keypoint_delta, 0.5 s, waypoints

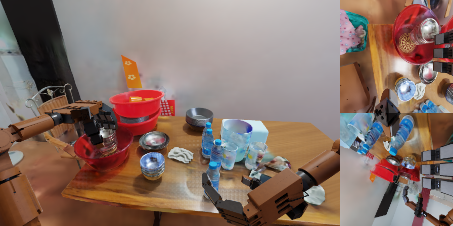R 213 454 383, -13 15 98, 92 39 7, 83, tips -131 -43 140, -187 -136 129, -163 -166 126, -138 -192 113. L -294 382 533, 12 95 -29, -48 31 82, 115, tips -131 40 142, -207 171 112, -182 200 109, -154 226 98. Base. Camera 657, -1 45 89, 100 2 0

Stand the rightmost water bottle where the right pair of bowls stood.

done
